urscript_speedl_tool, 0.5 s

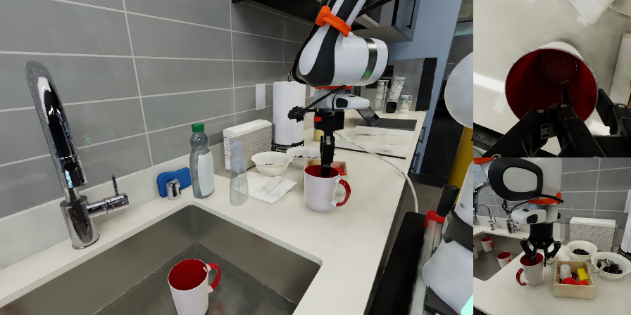R 236 257 590, -3 99 -11, 32 11 94, 33. Camera 519, -1 33 94, 100 4 0

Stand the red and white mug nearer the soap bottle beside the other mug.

speedl(in_tool([0.088, -0.104, -0.027, -0.07, -0.02, -0.50]), a=5)
rq_move(162)
